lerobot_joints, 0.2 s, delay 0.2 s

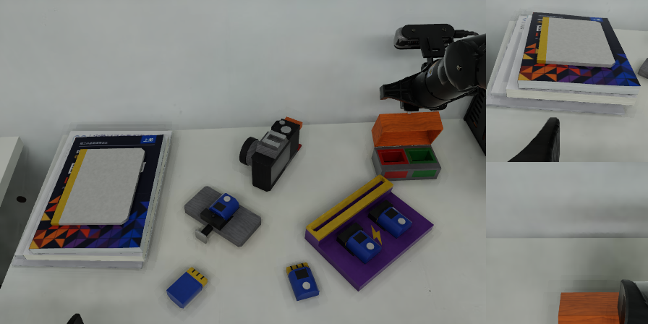R joints 8 122 -98 -7 31 12, 564 -243 118, 62 1 -79, 1 -100 0, 16. L joints -5 -3 2 -2 22 -5, 173 282 141, 94 -9 -33, -6 -99 11, 100. Camera 6 29 581, 67 3 -74, 0 -100 -4
{"right_j1.pos": 7.6, "right_j2.pos": 122.2, "right_j3.pos": -98.0, "right_j4.pos": -7.2, "right_j5.pos": 31.3, "right_j6.pos": 11.6, "right_grip.pos": 16, "left_j1.pos": -5.1, "left_j2.pos": -3.0, "left_j3.pos": 2.3, "left_j4.pos": -2.4, "left_j5.pos": 22.3, "left_j6.pos": -4.9, "left_grip.pos": 100}

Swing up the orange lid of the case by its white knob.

{"right_j1.pos": 7.4, "right_j2.pos": 126.9, "right_j3.pos": -103.9, "right_j4.pos": -7.0, "right_j5.pos": 31.6, "right_j6.pos": 11.2, "right_grip.pos": 10, "left_j1.pos": -5.1, "left_j2.pos": -3.0, "left_j3.pos": 2.3, "left_j4.pos": -2.4, "left_j5.pos": 22.3, "left_j6.pos": -4.9, "left_grip.pos": 100}
